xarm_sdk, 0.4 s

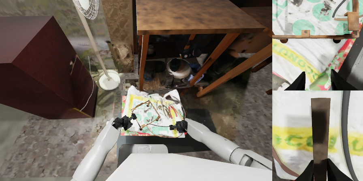R 321 -347 43, -1 -1 -100, 100 5 -1, 17. L 347 118 203, 22 -41 -89, -88 -48 1, 33. Base. Camera 161 62 1072, 51 1 -86, 0 -100 -1
right.set_servo_cartesian([321.1, -346.9, 42.6, -179.4, 0.6, 92.8])
right.set_gripper_position(164)
left.set_servo_cartesian([347.4, 118.4, 202.9, 179.5, -27.5, -61.0])
left.set_gripper_position(314)
base.move(0.0, 0.0, 0.0)

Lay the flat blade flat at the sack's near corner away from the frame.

right.set_servo_cartesian([324.8, -355.4, 25.8, -179.4, 0.5, 92.2])
right.set_gripper_position(0)
left.set_servo_cartesian([347.4, 118.4, 202.9, 179.4, -27.6, -60.9])
left.set_gripper_position(321)
base.move(-0.2, 0.0, 0.0)
